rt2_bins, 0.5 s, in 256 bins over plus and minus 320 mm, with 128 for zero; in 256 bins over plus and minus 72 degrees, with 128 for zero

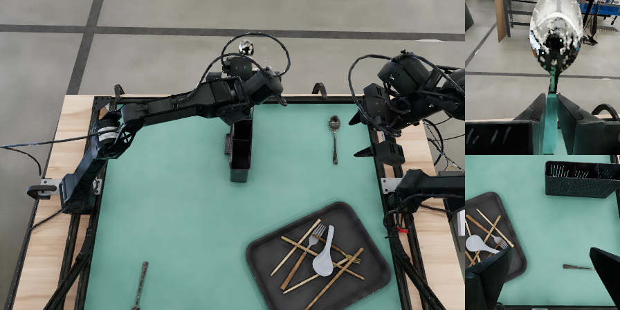R 78 -266 296, -1 53 -85, 100 0 -2, 80. L 296 -15 264, 90 -13 -43, -9 -99 12, 10. Camera -298 21 1016, 42 0 -91, 0 -100 -1

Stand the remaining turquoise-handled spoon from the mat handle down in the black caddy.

0 128 128 128 128 128 128 0 136 133 132 135 123 130 255
